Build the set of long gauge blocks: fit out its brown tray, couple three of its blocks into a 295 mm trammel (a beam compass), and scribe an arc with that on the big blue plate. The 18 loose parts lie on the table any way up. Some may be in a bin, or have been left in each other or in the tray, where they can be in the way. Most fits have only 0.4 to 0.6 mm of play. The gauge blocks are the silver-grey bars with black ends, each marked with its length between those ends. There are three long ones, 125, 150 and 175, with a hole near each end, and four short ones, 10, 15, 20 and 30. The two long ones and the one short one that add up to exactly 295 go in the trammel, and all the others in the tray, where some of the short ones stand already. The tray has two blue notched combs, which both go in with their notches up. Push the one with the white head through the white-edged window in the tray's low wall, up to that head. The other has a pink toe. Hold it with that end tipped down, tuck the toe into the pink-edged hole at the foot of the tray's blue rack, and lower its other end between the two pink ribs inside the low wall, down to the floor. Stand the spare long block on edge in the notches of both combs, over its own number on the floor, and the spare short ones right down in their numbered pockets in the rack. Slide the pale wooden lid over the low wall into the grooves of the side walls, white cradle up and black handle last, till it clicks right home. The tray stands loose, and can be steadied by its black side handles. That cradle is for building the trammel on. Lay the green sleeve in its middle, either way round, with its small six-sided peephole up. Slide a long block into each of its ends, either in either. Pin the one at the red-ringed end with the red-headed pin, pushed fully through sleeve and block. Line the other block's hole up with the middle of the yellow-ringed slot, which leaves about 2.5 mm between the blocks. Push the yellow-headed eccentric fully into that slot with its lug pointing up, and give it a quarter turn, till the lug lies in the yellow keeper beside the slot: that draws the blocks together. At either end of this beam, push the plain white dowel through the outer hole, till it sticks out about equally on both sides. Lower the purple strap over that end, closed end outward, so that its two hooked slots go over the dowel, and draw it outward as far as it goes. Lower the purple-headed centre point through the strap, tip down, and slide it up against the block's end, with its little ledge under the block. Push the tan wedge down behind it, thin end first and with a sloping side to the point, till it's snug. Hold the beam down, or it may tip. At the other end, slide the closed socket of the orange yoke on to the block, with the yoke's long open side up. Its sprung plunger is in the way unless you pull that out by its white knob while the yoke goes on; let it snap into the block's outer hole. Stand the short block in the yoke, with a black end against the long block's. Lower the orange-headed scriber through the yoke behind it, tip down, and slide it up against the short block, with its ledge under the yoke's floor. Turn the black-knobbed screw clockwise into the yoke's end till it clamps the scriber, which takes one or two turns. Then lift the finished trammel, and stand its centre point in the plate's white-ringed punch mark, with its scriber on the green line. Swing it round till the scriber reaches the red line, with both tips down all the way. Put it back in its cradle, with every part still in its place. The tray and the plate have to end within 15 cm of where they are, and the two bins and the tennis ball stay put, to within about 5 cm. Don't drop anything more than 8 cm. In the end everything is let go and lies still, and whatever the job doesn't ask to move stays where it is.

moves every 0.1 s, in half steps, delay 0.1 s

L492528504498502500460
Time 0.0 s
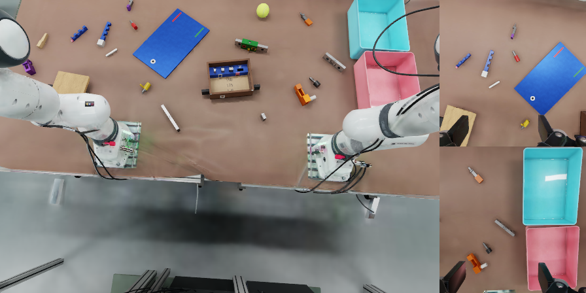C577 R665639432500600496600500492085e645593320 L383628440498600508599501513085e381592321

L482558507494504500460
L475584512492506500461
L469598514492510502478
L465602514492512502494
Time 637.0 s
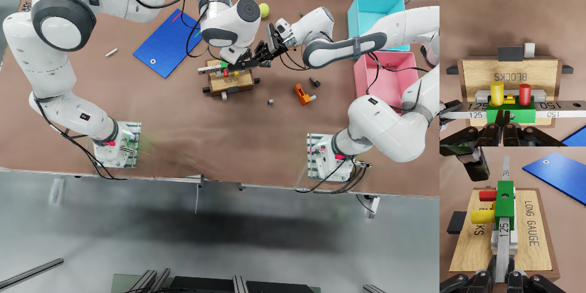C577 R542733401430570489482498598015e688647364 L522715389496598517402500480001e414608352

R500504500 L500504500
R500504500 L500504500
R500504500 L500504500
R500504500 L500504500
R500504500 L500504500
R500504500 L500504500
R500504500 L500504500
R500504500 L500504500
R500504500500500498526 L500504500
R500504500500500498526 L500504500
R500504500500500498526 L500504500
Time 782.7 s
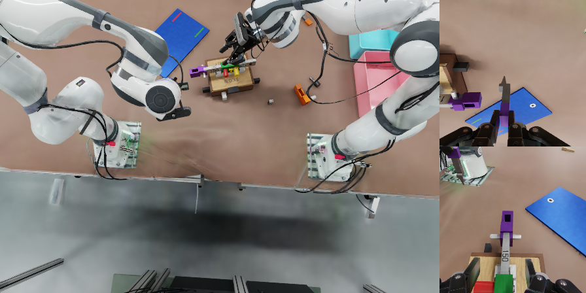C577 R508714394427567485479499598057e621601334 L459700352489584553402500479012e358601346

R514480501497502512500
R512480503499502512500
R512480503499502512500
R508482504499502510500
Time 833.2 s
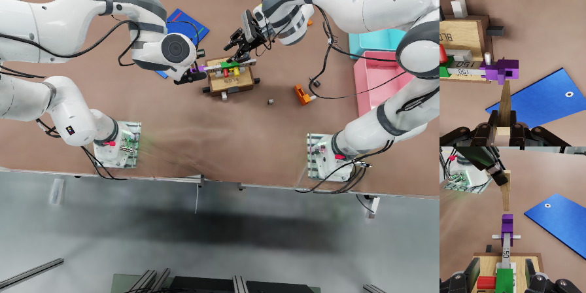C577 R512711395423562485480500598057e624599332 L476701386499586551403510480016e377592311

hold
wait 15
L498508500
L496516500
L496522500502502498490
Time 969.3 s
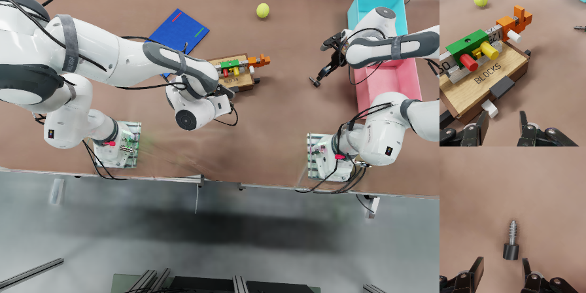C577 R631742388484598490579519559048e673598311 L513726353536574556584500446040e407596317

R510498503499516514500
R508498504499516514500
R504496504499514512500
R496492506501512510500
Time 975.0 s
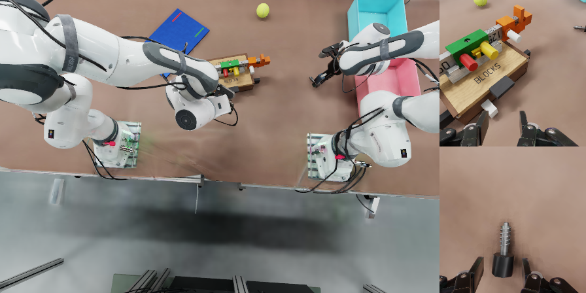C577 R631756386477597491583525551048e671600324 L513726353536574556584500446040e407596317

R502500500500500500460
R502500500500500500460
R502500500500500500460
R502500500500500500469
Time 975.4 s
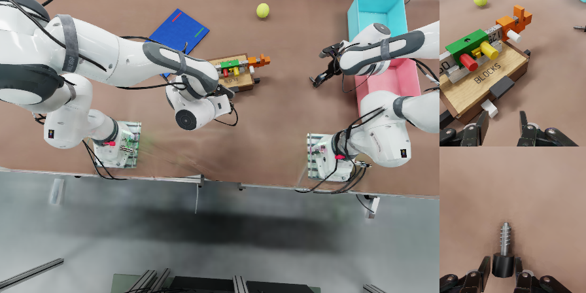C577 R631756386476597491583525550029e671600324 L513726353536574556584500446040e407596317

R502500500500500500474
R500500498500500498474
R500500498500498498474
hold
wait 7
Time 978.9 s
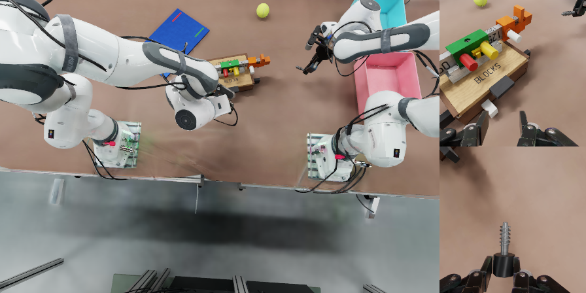C577 R609737394479598492545516588027e671598319 L513726353536574556584500446040e407596317

R421454547515448517490
R423454545515448517490
R423454545513450517490
R423454545513450515490
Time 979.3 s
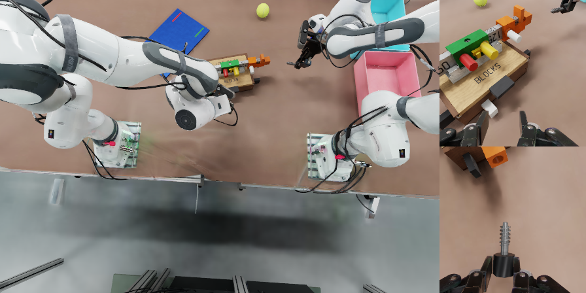C577 R598732399478597494519510598027e670599324 L513726353536574556584500446040e407596317

R426456542511452515490
R444464535509464513490
R452474531507468514490
R460482528507472514490
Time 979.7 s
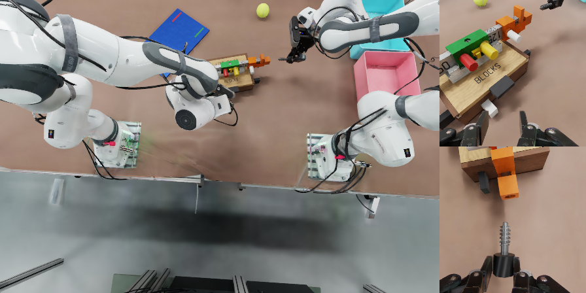C577 R588728404478597495497504600027e668601329 L513726353536574556584500446040e407596317

R462486526505474514490
R471486522503482514490
R479494519501488512490
R485502517499492512490
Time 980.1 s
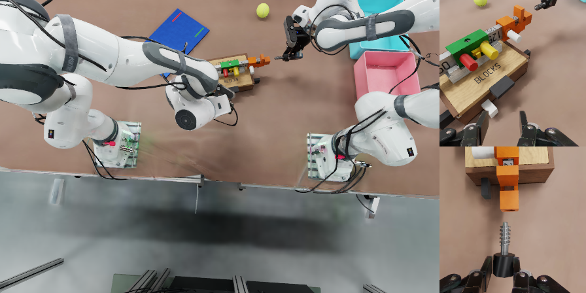C577 R583728405477597496485501599027e667602332 L513726353536574556584500446040e407596317

R489506515499494512490
R487508515499494512490
R485508515501494512490
R483510515501494514490
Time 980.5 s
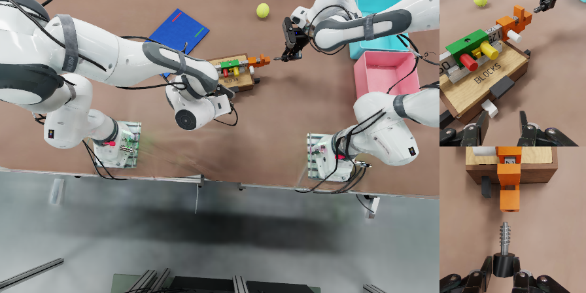C577 R583730406478597495482501598027e667602334 L513726353536574556584500446040e407596317

R483506515501496514490
R485502515499498514490
R487496515499498512490
R489494515499498512490
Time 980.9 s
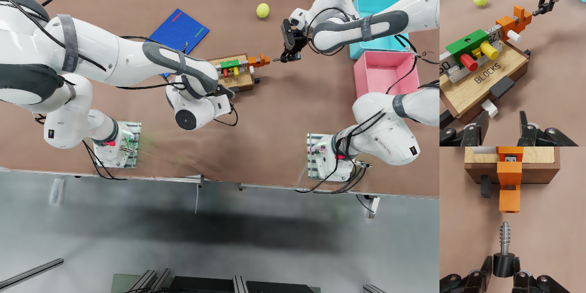C577 R582732406478597495480500598027e666603336 L513726353536574556584500446040e407596317

R489494513499498512490
R489494513499500512490
R490496509499500512490
R488496505499500510490
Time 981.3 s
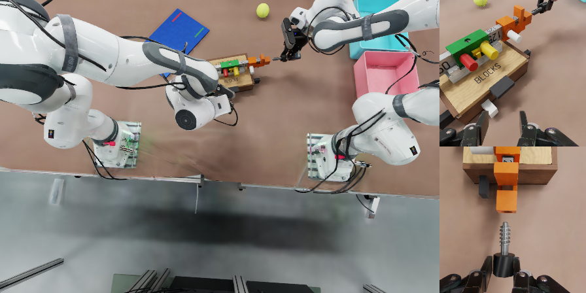C577 R582731407476597495480500598027e667604337 L513726353536574556584500446040e407596317

R490498501498500508490
R494498498
hold
hold
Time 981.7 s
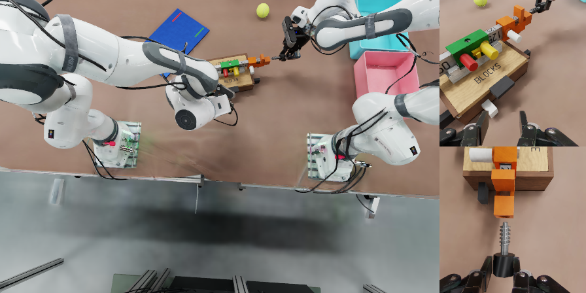C577 R580731408471596494480500598027e671606338 L513726353536574556584500446040e407596317

R504500502
R506500502
R506500502
R506500502
R506500502
R506500502
R506500502
R506500502
R504500500
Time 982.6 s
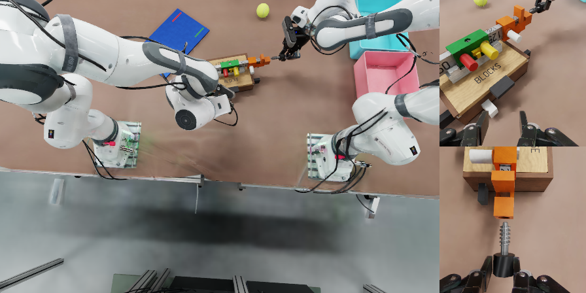C577 R580731408471596494480500598027e671606338 L513726353536574556584500446040e407596317

hold
hold
hold
hold
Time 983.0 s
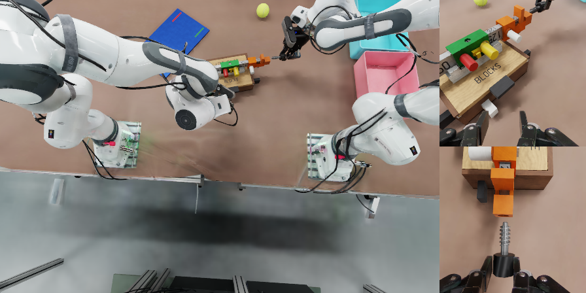C577 R581731408473596495479499598027e670605338 L513726353536574556584500446040e407596317

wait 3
R496504494498502500490
R494506492500502496490
R491508490500504494490
R489510491502504492490
R490510493502504494490
R492508496502502494490
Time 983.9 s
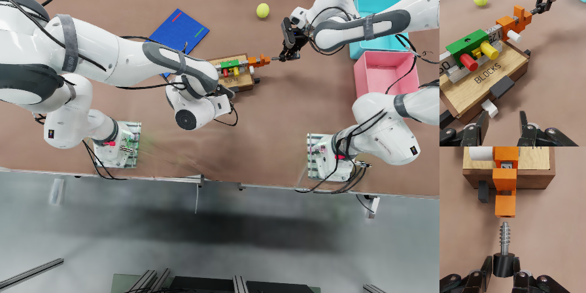C577 R580731407474596495480500598027e669605338 L513726353536574556584500446040e407596317

R496506500
R498506502
R498504502
R496504502
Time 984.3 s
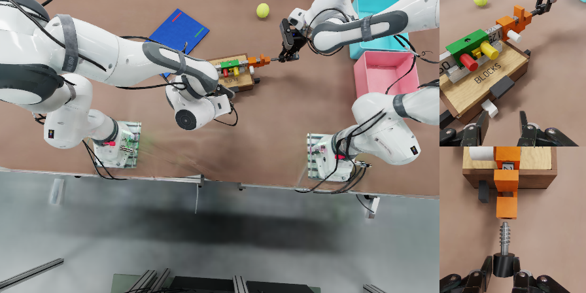C577 R580732407475597496480499598027e667604338 L513726353536574556584500446040e407596317

R496504502
R498504502
R500502504
R500500504
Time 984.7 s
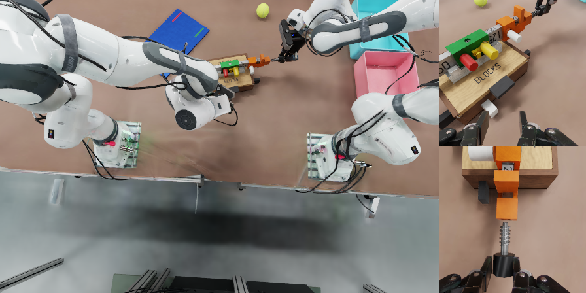C577 R579732406476597496481500598027e667604338 L513726353536574556584500446040e407596317

R500498504
R500498504
R500496504
R500498502
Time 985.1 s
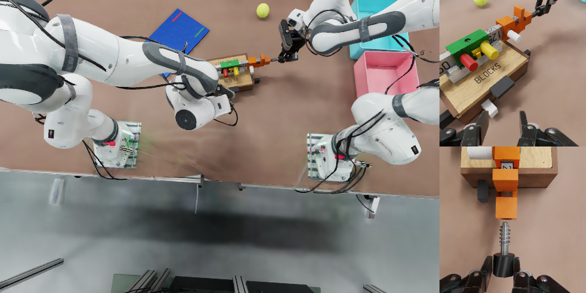C577 R579733406476597496481499598027e666604338 L513726353536574556584500446040e407596317

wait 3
R496500498
R494500498
R492500496
R490500497
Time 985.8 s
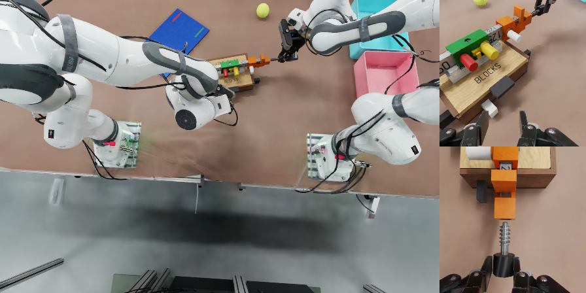C577 R579732407476597496481499598027e666604338 L513726353536574556584500446040e407596317

R490500497
R490500499
R490500499
R490500499
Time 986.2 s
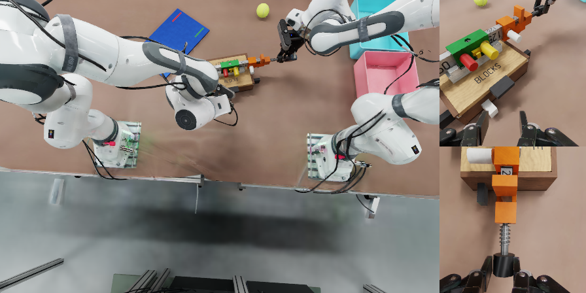C577 R578732406476597496481499598027e665604338 L513726353536574556584500446040e407596317

R490500499
R490500499
R490500499
R490500499
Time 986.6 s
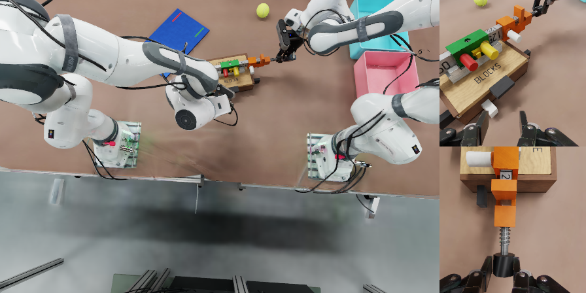C577 R577732406476597496481499598027e665604339 L513726353536574556584500446040e407596317

R488500497
R488498497
R490498497
R494500498
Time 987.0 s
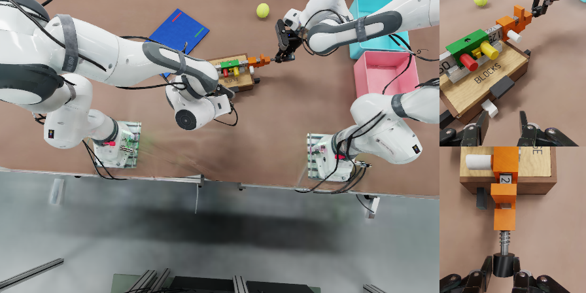C577 R575732406476597496481499598027e664604339 L513726353536574556584500446040e407596317

R496500498
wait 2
R492500498
R488498497500502498490
R482498497
R482498497
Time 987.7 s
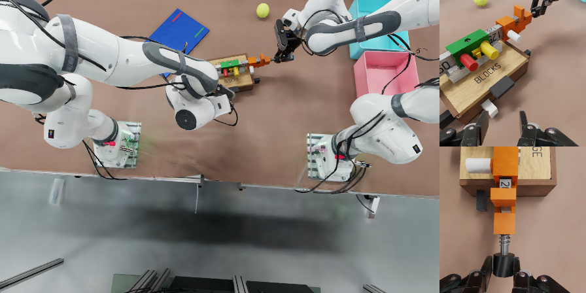C577 R574732406476597496481500598027e664604340 L512726353536574556584500446040e407596317

R482498497
R484498497
R490498499
R492498498
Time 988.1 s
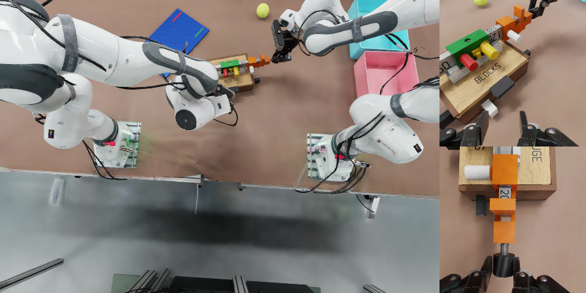C577 R572732406477597496481500598027e662604340 L512726353536574556584500446040e407596317

R492498498
R492498496
R492498496
R492498496
R492498496
R492498496
R492498496
R492498496
R492498496
R492498496
